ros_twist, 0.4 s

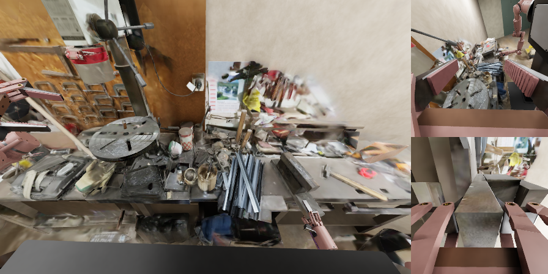R 390 -513 16, 100 5 1, -1 0 100, 32. L 330 345 587, 29 -90 -32, -91 -16 -37, 80. Base. Head 0 41. Camera 60 -3 758, 75 1 -66, 2 -100 1

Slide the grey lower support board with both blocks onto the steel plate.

right_twist: {linear: {x: -0.004, y: -0.009, z: 0.000}, angular: {x: 0.01, y: 0.01, z: -0.01}}
right_gripper: {position: 0.056}
left_twist: {linear: {x: 0.000, y: 0.000, z: 0.000}, angular: {x: 0.00, y: 0.00, z: 0.00}}
left_gripper: {position: 0.081}
cmd_vel: {linear: {x: 0.000, y: 0.000}, angular: {z: -0.002}}
head: {pan: 0.00, tilt: 0.00}
